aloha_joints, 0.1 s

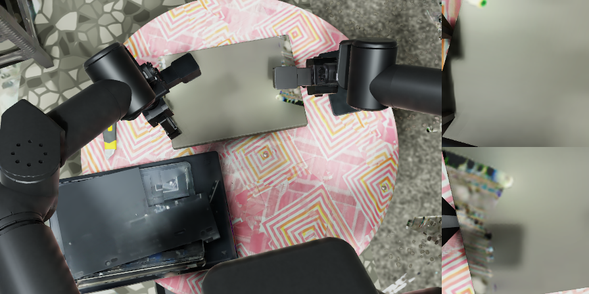R joints -72 -44 111 -87 -33 33 15, 476 -224 27, 30 15 -94, 95 -12 28, 0. L joints -75 21 -114 -65 57 44 -36, 438 112 28, -17 -20 -96, -92 -32 23, 80. Camera 148 45 1139, 18 -4 -98, -19 -98 0
[-1.316, 0.366, -1.984, -1.134, 1.000, 0.775, -0.625, 0.75, -1.254, -0.762, 1.943, -1.521, -0.569, 0.582, 0.255, 0.00]

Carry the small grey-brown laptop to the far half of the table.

[-1.311, 0.344, -1.962, -1.137, 1.006, 0.742, -0.634, 0.73, -1.252, -0.744, 1.926, -1.530, -0.568, 0.545, 0.247, 0.00]
